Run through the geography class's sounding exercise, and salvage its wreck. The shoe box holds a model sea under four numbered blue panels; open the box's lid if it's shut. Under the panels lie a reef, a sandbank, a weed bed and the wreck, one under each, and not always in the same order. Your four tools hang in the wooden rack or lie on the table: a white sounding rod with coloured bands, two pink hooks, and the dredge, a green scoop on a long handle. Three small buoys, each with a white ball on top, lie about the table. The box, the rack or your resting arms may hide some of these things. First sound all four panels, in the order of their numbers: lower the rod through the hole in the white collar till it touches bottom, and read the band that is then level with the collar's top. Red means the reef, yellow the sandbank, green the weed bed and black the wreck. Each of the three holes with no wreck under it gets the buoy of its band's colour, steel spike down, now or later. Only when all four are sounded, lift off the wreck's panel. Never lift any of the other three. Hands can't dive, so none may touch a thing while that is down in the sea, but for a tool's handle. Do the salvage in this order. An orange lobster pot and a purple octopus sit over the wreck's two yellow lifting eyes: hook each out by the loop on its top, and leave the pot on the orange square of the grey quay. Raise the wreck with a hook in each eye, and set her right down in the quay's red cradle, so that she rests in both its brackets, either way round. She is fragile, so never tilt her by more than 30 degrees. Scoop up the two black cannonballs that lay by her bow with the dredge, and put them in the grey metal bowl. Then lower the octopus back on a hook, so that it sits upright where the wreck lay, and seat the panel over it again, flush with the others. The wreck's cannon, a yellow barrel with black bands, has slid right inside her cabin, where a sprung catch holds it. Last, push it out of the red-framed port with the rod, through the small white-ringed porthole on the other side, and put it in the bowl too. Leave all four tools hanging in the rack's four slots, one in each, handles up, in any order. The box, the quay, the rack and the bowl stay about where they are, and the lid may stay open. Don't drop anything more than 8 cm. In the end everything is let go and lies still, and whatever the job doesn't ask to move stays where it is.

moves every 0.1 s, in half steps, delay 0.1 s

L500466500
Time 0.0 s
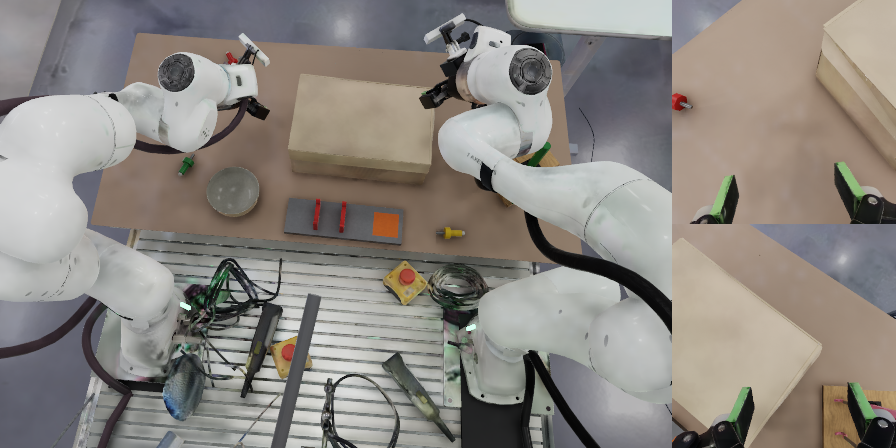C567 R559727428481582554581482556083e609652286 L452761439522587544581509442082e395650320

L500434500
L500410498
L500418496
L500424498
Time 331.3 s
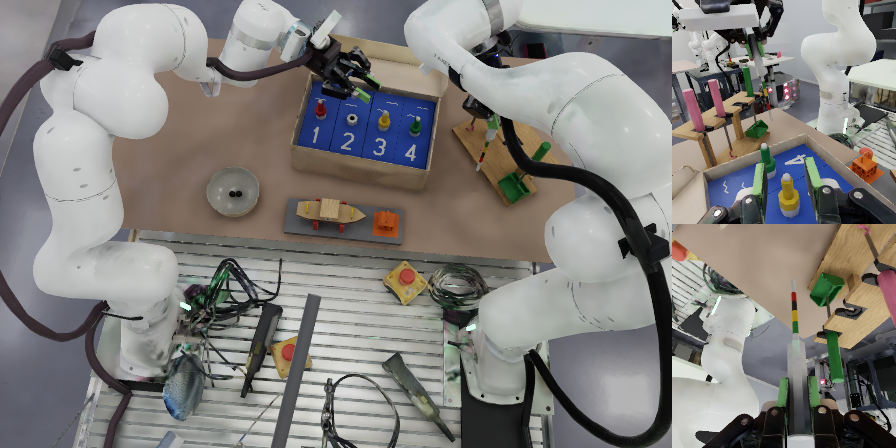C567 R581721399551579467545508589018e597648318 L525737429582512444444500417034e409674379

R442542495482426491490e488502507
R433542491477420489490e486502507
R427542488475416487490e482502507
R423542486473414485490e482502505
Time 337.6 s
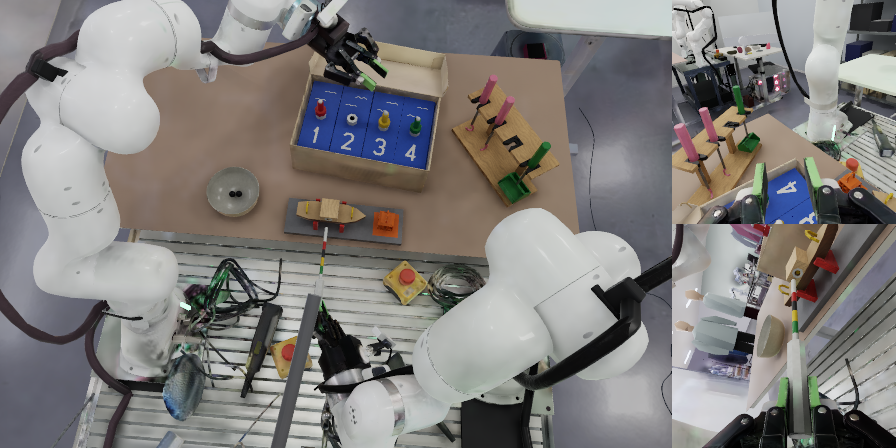C567 R495770319466526591550586494018e575653297 L527726416572533439435500424034e412664365

L489614402536526540500e529474446
L471616403544532542500e525472437
L457608410550536541500e518470431
L446594423554538537500e510470425
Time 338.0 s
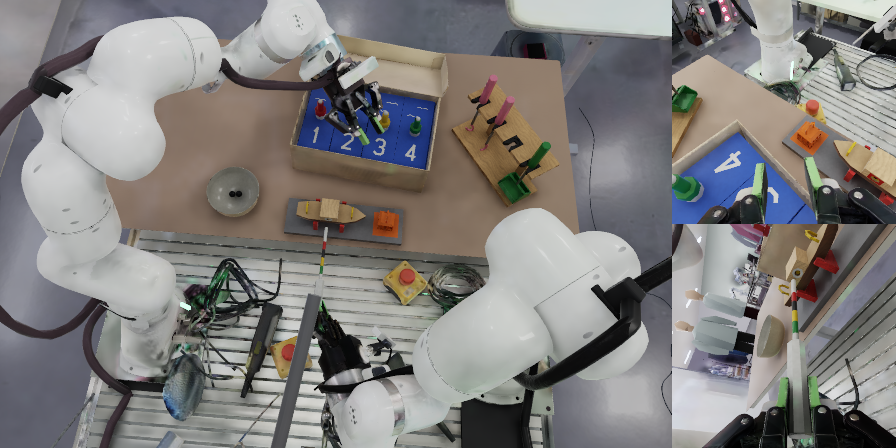C567 R495770319466526591550586494018e575653297 L521749396542570442418501442034e416659353

L435580439556540533500e498472424
L433560453555544527500e488474429
L440542467555546523500e479478435
L449528479553544517500e471482441
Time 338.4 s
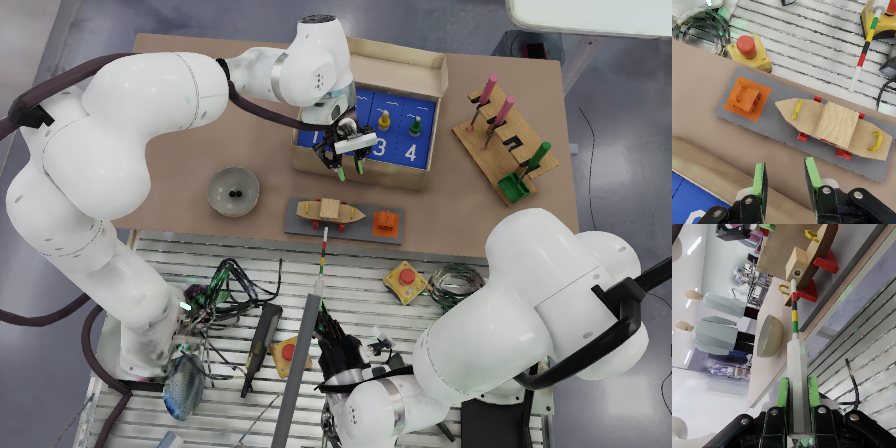C567 R495770319466526591550586494018e575653297 L510759387514592463405502469034e415654341

L459516484549542511500e465484450
L467506488540540508500e464488460
L477502489534536506500e464492472
L486498493526530503500e469494482
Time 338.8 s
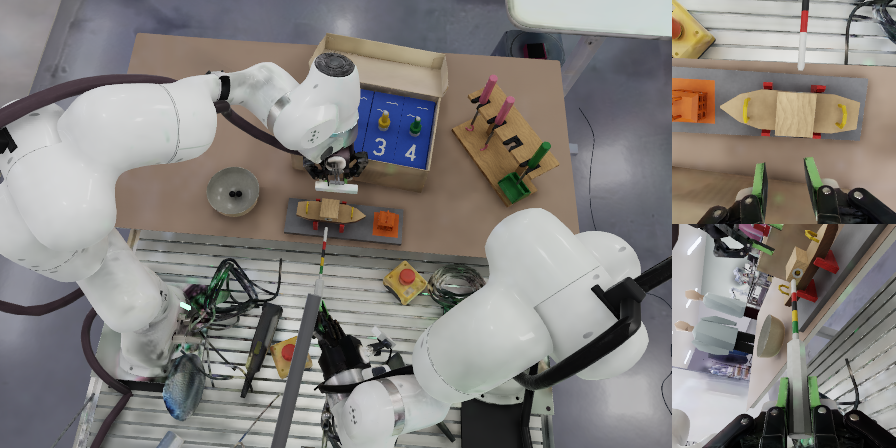C567 R495770319466526591550586494018e575653297 L504761384500600491400500499034e409651332

L492498494520522501500e475496487
L494498498512514499500e484498493
L498500500504506500500e494500498
hold
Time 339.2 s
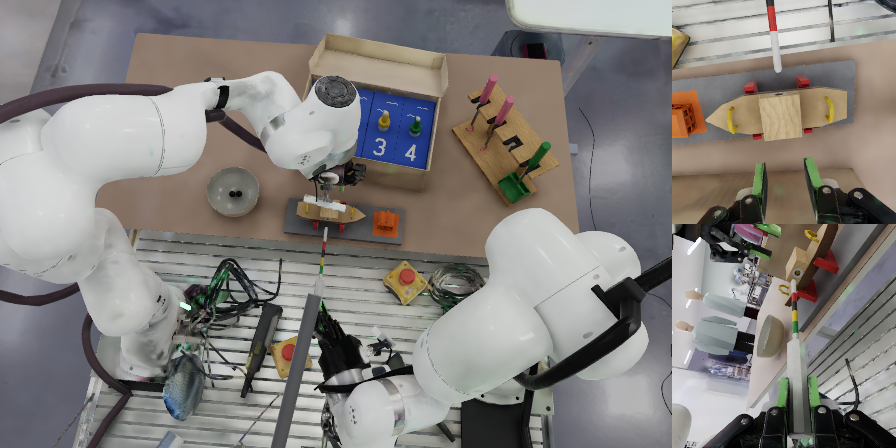C567 R495770319466526591550586494018e575653297 L502761382500600500401500510034e405651330

hold
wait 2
R500506508 L500504502
R501510516502502500490 L500510502
R501514522 L502514502
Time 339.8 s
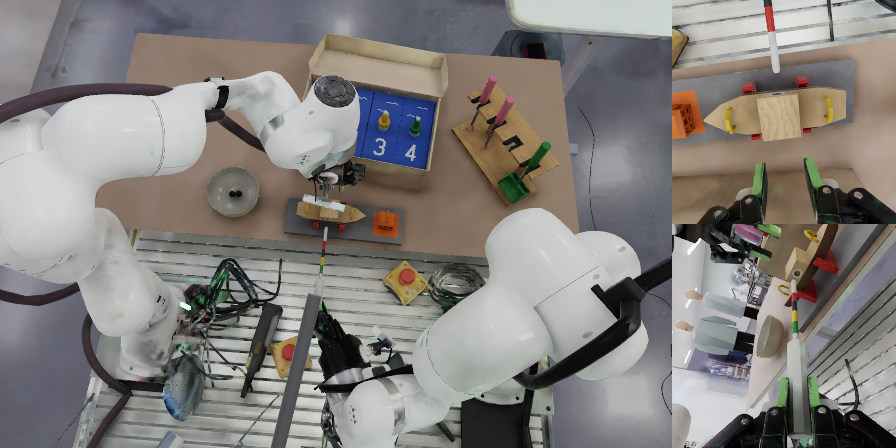C567 R495770321466525591550586495018e574654297 L502762383500600500401500510034e405651330

R499516520504502500490 L502516500
R499510510 L500514500500500500494
R498504502 L500514500500500500494
L500516502502500500495
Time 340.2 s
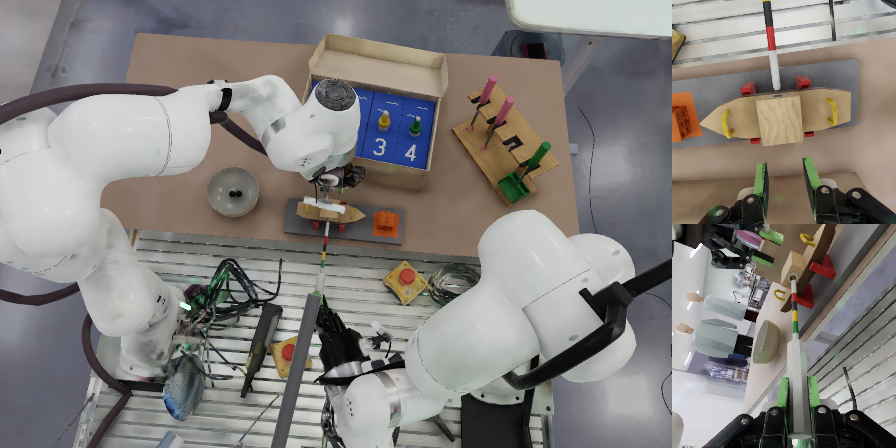C567 R495773324467524591551586495018e572655296 L502765383500600500401500510028e407651331

L500520502
L498524502
L500522500
L500520502
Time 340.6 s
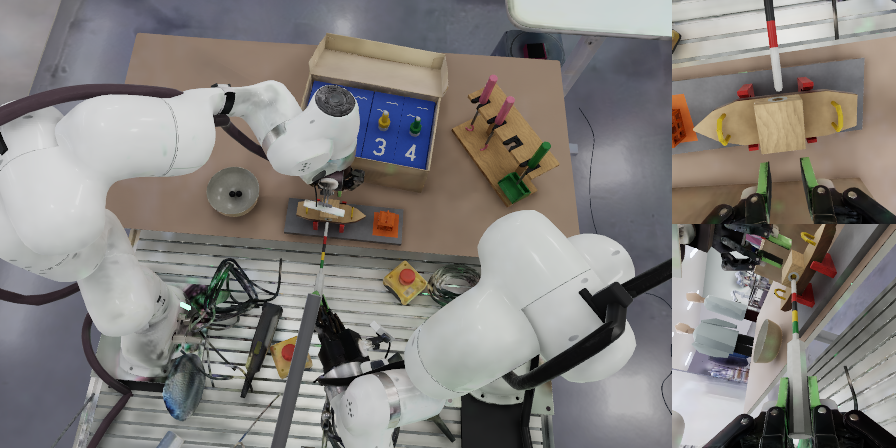C567 R495772323467524591550586496018e572655296 L503769383500600500401500510027e408651332

L500510502
L500510502
L498510500
L498516500
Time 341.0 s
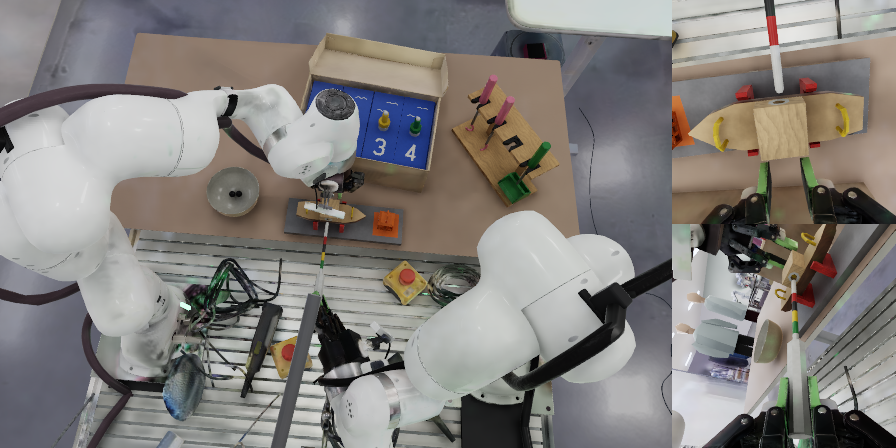C567 R495772323467524591550586496019e572655296 L503771383500600500401500510027e409652332

L500516502
L500510502
L500504502
hold
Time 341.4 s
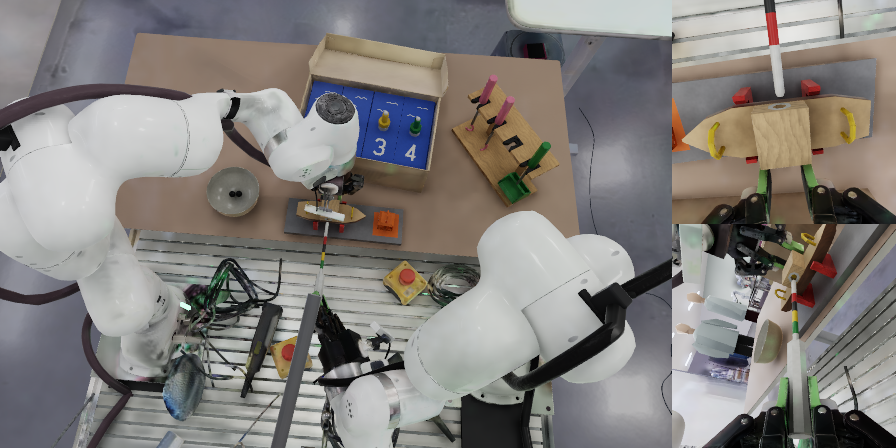C567 R495772323467524591550586496019e572655296 L503773383500600501401500510027e410652333

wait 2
R502500506500502502490
R503500512
R501500516
R501500516
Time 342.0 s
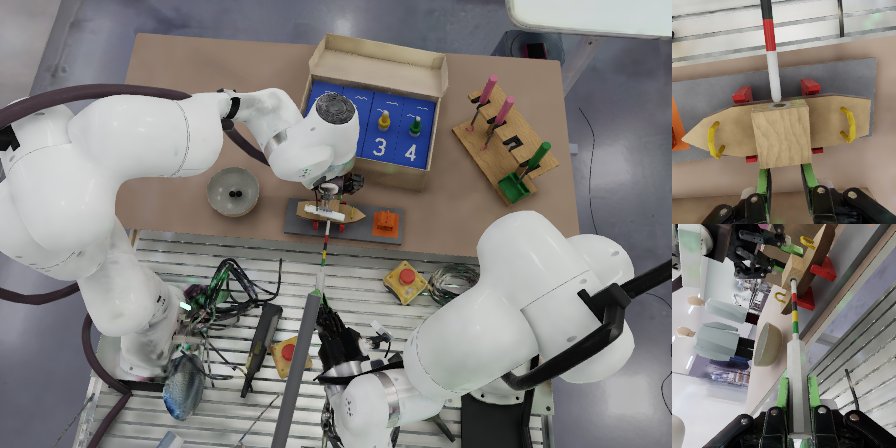C567 R495772325468523592550587495019e572655296 L503773383500600501401500510027e410652333

R501502516
R501500516
R501500516
R501500518
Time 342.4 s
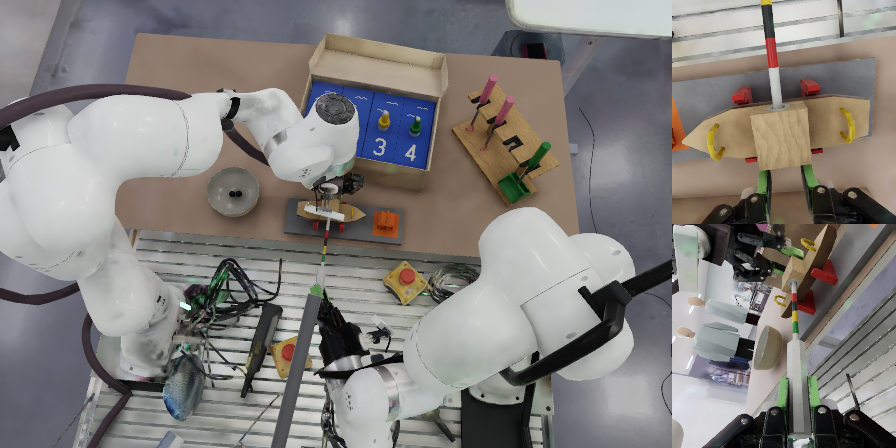C567 R496772328468523592550587495019e572654297 L503773383500600501401500510027e410652333

R501500512
R501500512
R501500512
R503500518
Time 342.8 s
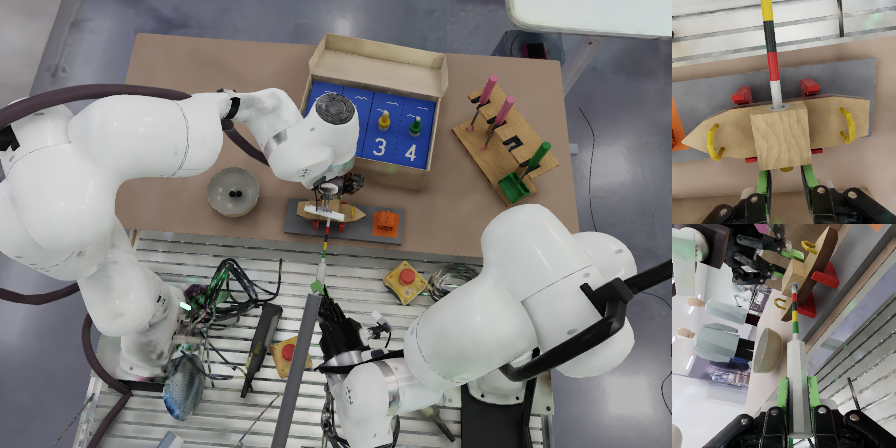C567 R496772330468523592550587495019e572654298 L503773383500600501401500510027e410652333

R501500518
R501500518
R501502518
R501502510
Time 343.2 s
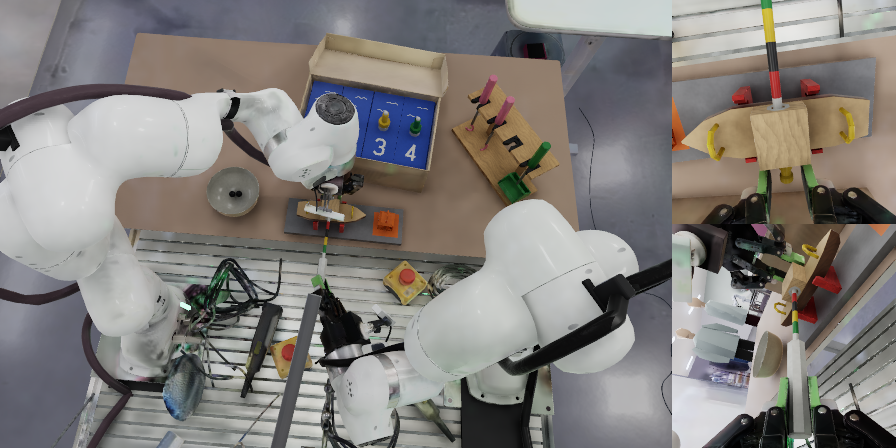C567 R496772333468523592550587495019e573654299 L503773383500600501401500510027e410652333

R500500504
hold
hold
hold
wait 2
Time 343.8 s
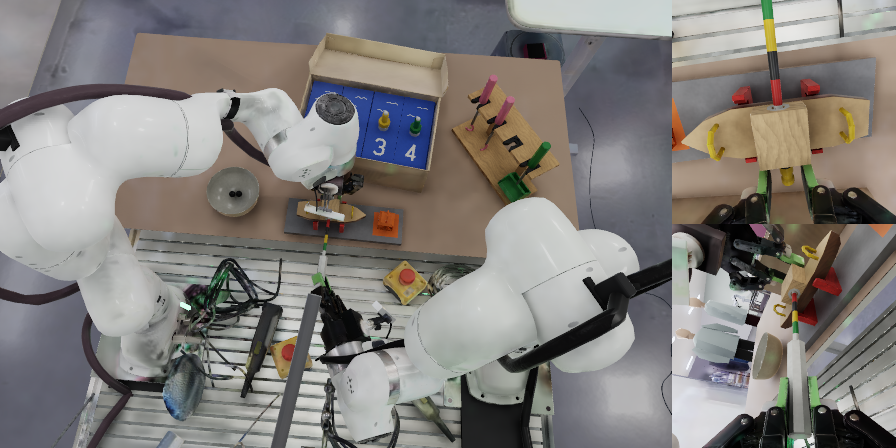C567 R496772334468523592550587495019e573654300 L503773383500600501401500510027e410652333

L500500500500500500473
L500500500500500500473
L500500500500500500477
L500500500500500500487
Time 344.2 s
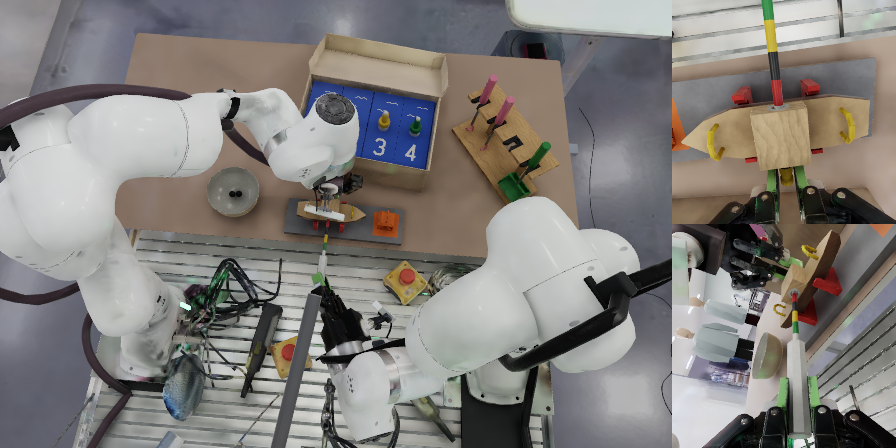C567 R496772334468523592550587495019e573653300 L503773383500600501401500510012e410652333

L500500500498500500489
L500500500498500500489
L500500500500500500489
hold
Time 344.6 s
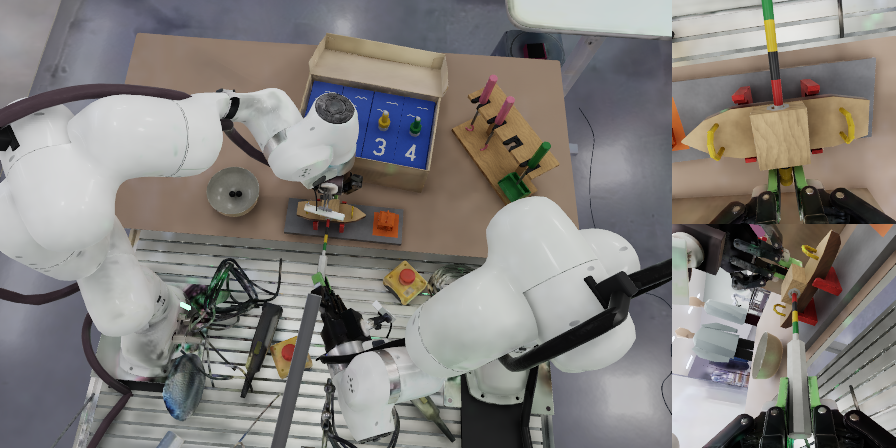C567 R496772334468523592550587495019e573653300 L502773383500600501401500510012e410652333

hold
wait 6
R500500504 L500500504
R500500508 L500500508
R503500512 L501500512
